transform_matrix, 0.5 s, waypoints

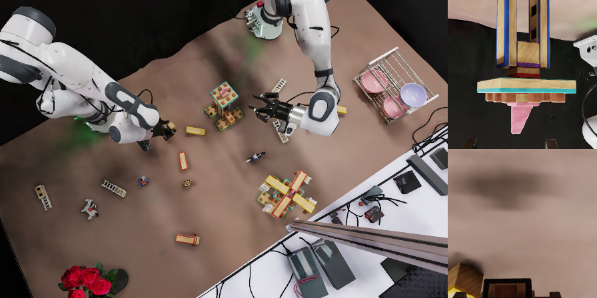R 234 -253 80, -7 56 -82, -99 -14 -1, 58. L 408 113 284, -82 -52 -24, 54 -84 1, 49. Camera 724 -233 1329, -19 12 -97, 53 85 0
right matrix: 0.120 -0.990 -0.068 0.234 -0.815 -0.138 0.562 -0.253 -0.566 -0.012 -0.824 0.080; gripper: 0.058
left matrix: 0.206 0.537 -0.818 0.408 0.121 -0.844 -0.523 0.113 -0.971 0.009 -0.239 0.284; gripper: 0.049

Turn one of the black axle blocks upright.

right matrix: 0.311 -0.945 0.102 0.390 -0.950 -0.313 -0.010 -0.230 0.042 -0.094 -0.995 0.124; gripper: 0.018
left matrix: 0.207 0.537 -0.818 0.408 0.121 -0.844 -0.523 0.113 -0.971 0.009 -0.240 0.284; gripper: 0.048
